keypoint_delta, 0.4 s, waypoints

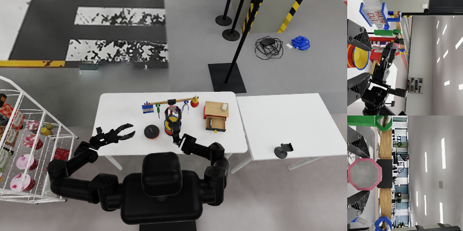R 1 1149 716, -13 -26 96, 99 3 14, 58. L -265 1121 525, 92 0 40, 40 0 -92, 38. Camera 1395, 1 87 49, 100 -1 0

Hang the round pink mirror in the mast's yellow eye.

R500510501540502505459499493 L500500500502500496498500504
